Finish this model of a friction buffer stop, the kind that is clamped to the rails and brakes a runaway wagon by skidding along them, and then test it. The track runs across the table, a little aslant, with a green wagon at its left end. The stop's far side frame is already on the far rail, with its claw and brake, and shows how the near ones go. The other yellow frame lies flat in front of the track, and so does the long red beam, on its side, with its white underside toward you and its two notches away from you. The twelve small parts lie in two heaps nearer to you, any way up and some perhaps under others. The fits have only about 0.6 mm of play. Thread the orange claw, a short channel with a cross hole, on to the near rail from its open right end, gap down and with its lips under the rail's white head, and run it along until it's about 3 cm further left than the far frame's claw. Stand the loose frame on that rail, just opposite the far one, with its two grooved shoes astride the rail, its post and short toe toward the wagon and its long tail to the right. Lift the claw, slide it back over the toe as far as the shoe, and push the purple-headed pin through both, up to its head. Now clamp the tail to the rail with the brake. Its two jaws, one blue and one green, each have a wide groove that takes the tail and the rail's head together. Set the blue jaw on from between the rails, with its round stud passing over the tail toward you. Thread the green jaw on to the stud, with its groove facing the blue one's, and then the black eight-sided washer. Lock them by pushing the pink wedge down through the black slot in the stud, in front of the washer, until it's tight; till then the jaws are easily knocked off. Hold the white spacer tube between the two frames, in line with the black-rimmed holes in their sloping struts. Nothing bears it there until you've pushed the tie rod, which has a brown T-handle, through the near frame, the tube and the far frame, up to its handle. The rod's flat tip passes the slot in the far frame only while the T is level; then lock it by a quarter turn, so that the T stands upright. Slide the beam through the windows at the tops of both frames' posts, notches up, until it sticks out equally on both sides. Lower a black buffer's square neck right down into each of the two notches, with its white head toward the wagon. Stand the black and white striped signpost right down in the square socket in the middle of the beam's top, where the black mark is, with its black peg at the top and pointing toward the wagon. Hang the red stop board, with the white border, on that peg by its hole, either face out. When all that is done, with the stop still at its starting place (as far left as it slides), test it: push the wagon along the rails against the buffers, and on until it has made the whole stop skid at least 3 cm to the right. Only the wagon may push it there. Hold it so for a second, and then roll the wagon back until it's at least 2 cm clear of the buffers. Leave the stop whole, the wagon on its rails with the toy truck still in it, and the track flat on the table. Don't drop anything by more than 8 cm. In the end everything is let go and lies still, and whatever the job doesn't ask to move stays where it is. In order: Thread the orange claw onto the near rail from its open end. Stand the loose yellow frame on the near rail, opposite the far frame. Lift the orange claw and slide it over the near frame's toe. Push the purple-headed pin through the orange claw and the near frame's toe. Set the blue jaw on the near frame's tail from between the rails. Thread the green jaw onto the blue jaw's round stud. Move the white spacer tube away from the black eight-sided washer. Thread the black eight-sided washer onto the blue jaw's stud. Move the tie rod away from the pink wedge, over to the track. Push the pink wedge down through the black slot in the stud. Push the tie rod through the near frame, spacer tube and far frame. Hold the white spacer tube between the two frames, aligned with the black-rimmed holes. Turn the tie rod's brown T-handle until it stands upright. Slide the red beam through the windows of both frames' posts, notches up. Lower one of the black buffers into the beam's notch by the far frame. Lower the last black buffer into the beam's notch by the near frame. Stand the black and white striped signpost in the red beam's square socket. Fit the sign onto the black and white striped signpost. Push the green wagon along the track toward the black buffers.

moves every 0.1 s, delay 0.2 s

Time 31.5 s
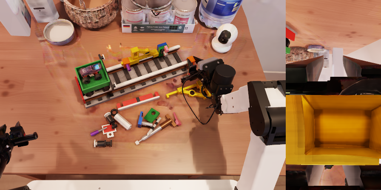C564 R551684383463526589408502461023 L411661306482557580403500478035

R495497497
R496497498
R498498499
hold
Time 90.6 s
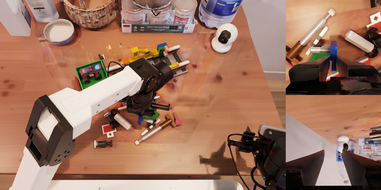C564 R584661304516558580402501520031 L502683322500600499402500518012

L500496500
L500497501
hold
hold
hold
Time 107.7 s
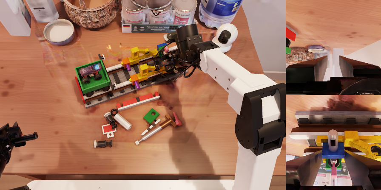C564 R531681376479585548408500461036 L411661306483558580402501478020

R501500498
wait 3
R501501499500501500514
R501501499500501500509
R501500500500500500505
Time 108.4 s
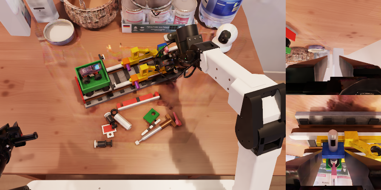C564 R531681376479585548408500461037 L411661306483558580402501478020

hold
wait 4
R501494497
R502488494
R503482491
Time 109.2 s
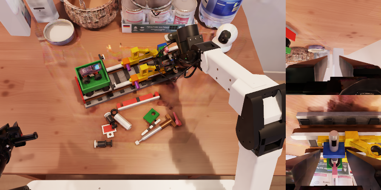C564 R532680376480585549408500462044 L411661306483558580402501478020

R503481490
R500482485495503501500
R497483481491506503500
R494487479487510505500
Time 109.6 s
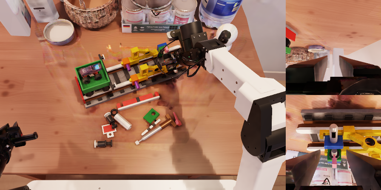C564 R533674373480585548407499462044 L411661306483558580402501478020

R493492478485513505500
R492498477484515505500
R491503476483515504500
R490505476483516503505
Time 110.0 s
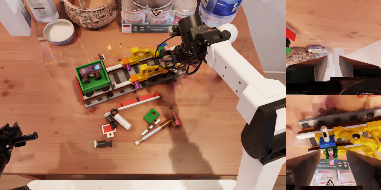C564 R531668366481590539404490475044 L411661306483558580402501478020

R490505476483516501505
R490506476484517500500
R491507476484517500500
R491508476485517498500
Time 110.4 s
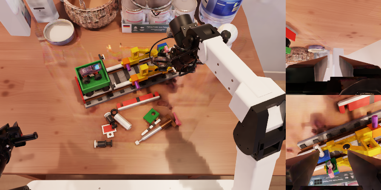C564 R527669358484596523401484497048 L411661306483558580402501478020

R491509476485517497500
R491509476486518496500
R491509476486518496500
R491509476486518494500
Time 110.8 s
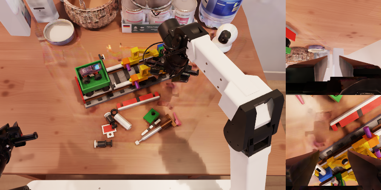C564 R523672350488599509403487521049 L411661306483558580402501478020

R492510476487518493500
R493511476487518492500
R494511477488518491500
R494512477488518490500
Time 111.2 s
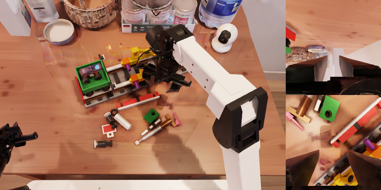C564 R518675342495600495410497543049 L411661306483558580402501478020

R495513478489517490500
R499509484492512493500
R501508488494510493500
R501509489495509493500
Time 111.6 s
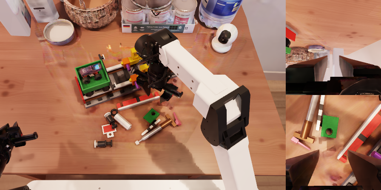C564 R515680335502598483421512559049 L411661306483558580402501478020

R500510488494508492500
R501508489495507493500
R503505491496505495500
R503505493497502496500
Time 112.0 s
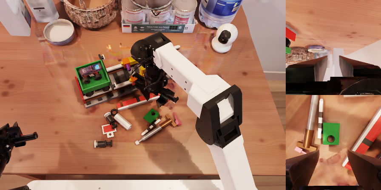C564 R514683332506597477428520567049 L411661306483558580402501478020

R503507493498501497500
R503509493498500497500
R502508494
R502504496
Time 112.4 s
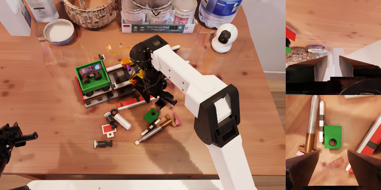C564 R514685331507596474431523569049 L411661306483558580402501478020

R502500497
R502498497
R502498497
R503499497
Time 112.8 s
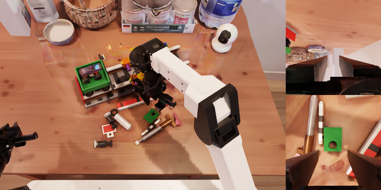C564 R514687330508596474431524568049 L411661306483558580402501478020

R503499497
R502499498
R502499498
hold
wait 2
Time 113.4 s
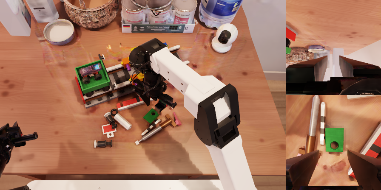C564 R514687329509596474431525568049 L411661306483558580402501478020

R501506499
R500511498
R499513499
R499512499
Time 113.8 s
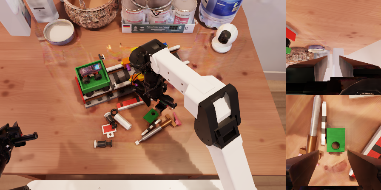C564 R515688329509596473431526568049 L411661306483558580402501478020

R499510499
R499509500
R499506501500500501474
R499503501500500501474
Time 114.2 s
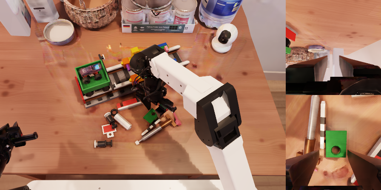C564 R515692328510596473431526568049 L411661306483558580402501478020

R499502501500500501486
R499502501500500501488
R499501501500500501488
R499502501500500501488
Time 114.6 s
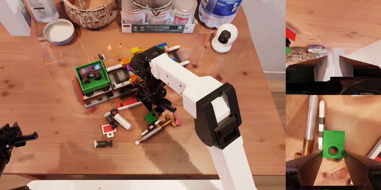C564 R515693328509596473431526568035 L411661306483558580402501478020

R499494501
R499487500
R500480499
R501476498
R501479498
R501484497
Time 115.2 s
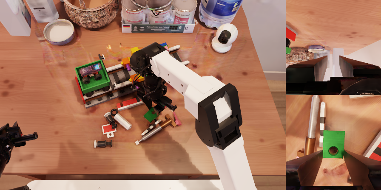C564 R515688328509596474431525568035 L411661306483558580402501478020

R501491497
R500495498
R500497498
R500497498
